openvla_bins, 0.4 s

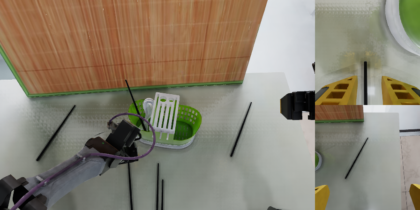R 369 -3 593, 0 -5 100, 100 -4 0, 93. L -103 164 835, 12 17 98, 98 -17 -9, 25. Camera 849, -1 -44 -90

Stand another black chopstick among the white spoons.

128 128 128 128 128 128 255 128 129 130 126 127 128 71
